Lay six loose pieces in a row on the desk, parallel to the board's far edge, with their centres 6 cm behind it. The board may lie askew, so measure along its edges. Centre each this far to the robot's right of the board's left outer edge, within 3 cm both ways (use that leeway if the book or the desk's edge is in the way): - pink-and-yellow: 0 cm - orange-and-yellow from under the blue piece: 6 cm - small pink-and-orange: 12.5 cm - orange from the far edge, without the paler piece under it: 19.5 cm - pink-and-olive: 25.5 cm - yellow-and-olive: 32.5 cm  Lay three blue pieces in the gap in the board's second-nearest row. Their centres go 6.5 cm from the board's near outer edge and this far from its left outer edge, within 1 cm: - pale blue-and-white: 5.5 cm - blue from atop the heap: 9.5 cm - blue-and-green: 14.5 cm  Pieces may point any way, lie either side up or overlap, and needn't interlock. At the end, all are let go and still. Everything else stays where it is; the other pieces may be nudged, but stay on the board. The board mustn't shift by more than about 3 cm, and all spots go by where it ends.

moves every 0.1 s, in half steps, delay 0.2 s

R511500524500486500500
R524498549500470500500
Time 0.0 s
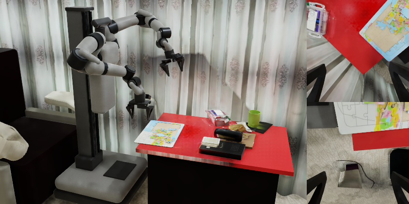C520 R483670644502600495593496464089e414582615 L533625715529595488413521455089e480551782

R537494578503444501500
R546490586502428499500
R543492582500424500500e555484516
R539494577500424500500e555482518
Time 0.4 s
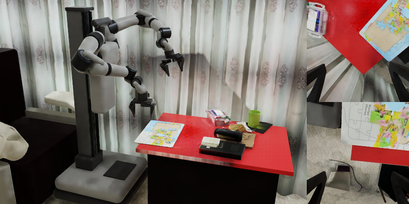C520 R487671655501600497600498490089e419583615 L533625715529595488413521455089e480551782

R541488572500424500500
R540488570499424498500
R537494574500422500500
R537496578501422502500
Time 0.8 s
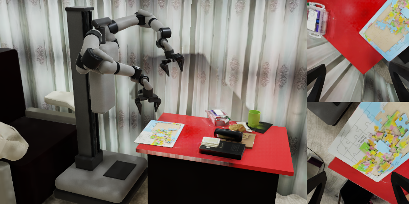C520 R493671671501600499590500544089e430583619 L533625715529595488413521455089e480551782

R539504579500430500500
R536516581500438500500
R522528554501460502500
R511532530500478500500
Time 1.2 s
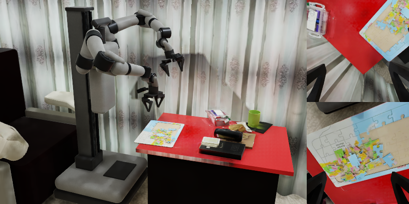C520 R501672686500600500556500583089e442587623 L533625715529595488413521455089e480551782

R505520507500490500500
R503506501
R501496504
R501496504
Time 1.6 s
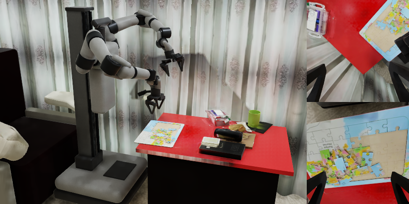C520 R503677691499600499544501590089e449592627 L533625715529595488413521455089e480551782

R501496504
R503496503
R501496504
R501498504
hold
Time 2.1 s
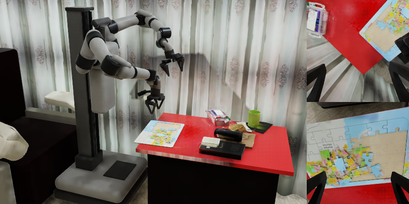C520 R503677691499600499544501590089e449592627 L533625715529595488413521455089e480551782

R516520503500502500460
R529538504499504498460
R541572507500508500463
R545594512502510499484
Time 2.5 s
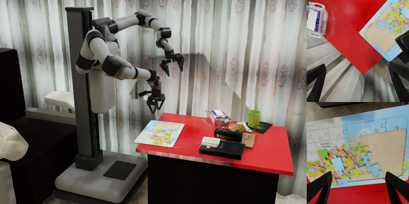C520 R505679691500600499544501590063e450594628 L533625715529595488413521455089e480551782

R531598510502510499500
R515592512501508502500
R506570506
R501554504
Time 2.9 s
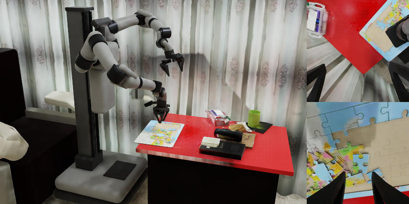C520 R513696692500600499549500587036e456605633 L533625715529595488413521455089e480551782

R499528503
R501508502
hold
hold
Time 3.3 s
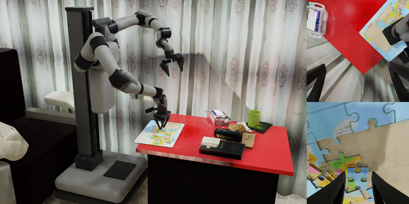C520 R513705693500600499551501586036e457611636 L533625715529595488413521455089e480551782

hold
R501504496
R500506494500498500500
R499508496
R499512496
R499512498
R498510501
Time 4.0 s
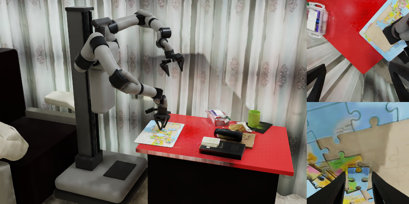C520 R513706692500600499551501586036e457611636 L533625715529595488413521455089e480551782

R498510501
R498510501
R500500500
hold
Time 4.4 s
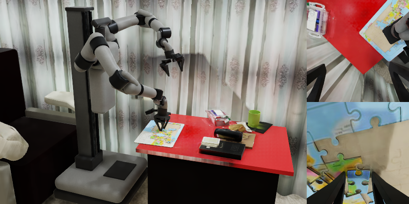C520 R513707692500600499550500586036e457612637 L533625715529595488413521455089e480551782

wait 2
R500502500500500500495
R500502500500500500495
R500502500500500500494
R500502500500500500494
R498502501500500500494
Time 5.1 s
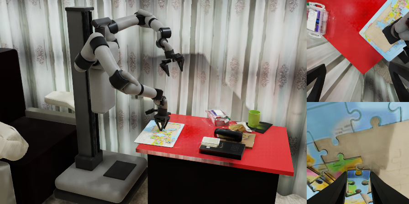C520 R514707692500600499550500586032e457612637 L533625715529595488413521455089e480551782

R500502500500500500494
R498502501500500500494
R498502501500500500495
R494498502500500500507
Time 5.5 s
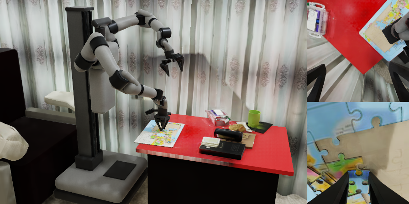C520 R514707692500600499550500586026e457612637 L533625715529595488413521455089e480551782

R491496505
R486478507
R485460505
R490470495
